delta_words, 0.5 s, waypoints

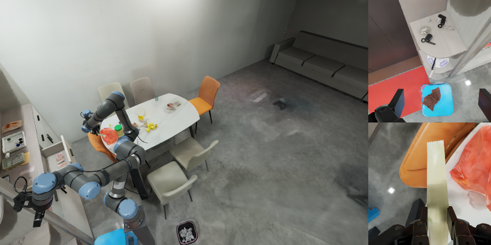R -943 1424 1268, 0 100 0, 27 0 96, 25. L -721 949 296, -47 87 -15, -27 2 96, 88. Camera 1470, 0 70 71, 100 0 0

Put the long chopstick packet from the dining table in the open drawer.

R left 188 up 9 near 104 cw 17 close 25 L right 0
